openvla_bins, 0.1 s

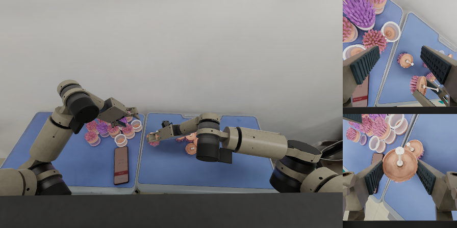R -70 106 693, -56 29 78, 81 -1 59, 50. L -176 32 720, 31 31 90, 87 -48 -14, 64. Base. Head 0 53. Camera 721, 0 -60 -80

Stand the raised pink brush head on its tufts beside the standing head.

127 132 129 138 125 118 117 125 129 130 126 120 131 218 128 128 128 128 128
